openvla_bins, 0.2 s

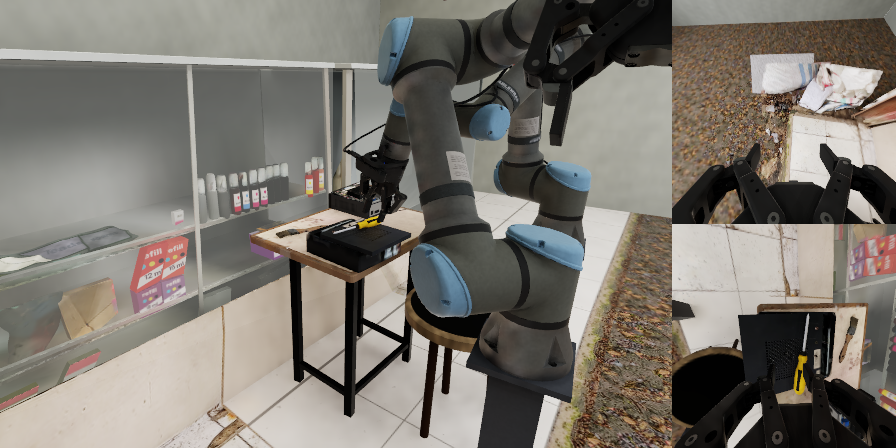R 100 -27 1074, -23 81 53, -69 -52 50, 47. L 189 -48 256, -26 96 -10, -84 -17 51, 87. Camera 469, 0 -94 -34

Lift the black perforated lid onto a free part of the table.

146 134 113 159 117 159 135 128 128 128 128 128 128 253
